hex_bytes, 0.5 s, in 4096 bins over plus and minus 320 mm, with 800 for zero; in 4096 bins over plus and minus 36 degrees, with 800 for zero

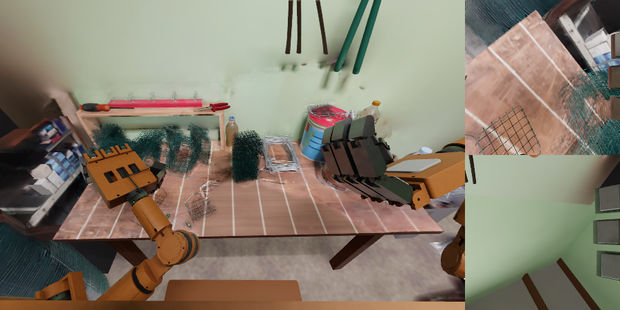R 266 228 334, -30 -54 78, 55 57 61, 70, tips -134 -46 137, -172 -125 131, -150 -155 129, -126 -181 116. L -320 488 370, -17 99 -1, -98 -17 -4, 94, tips -130 47 138, -187 154 122, -162 183 121, -133 206 109. Base. Head 0 43. Camera 627, 0 68 73, 100 0 0

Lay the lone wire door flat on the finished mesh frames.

8008008008008008006348008008008008008008008008008008008007D97B08C5900859874396800800800800800800800800800800800800800800800800800
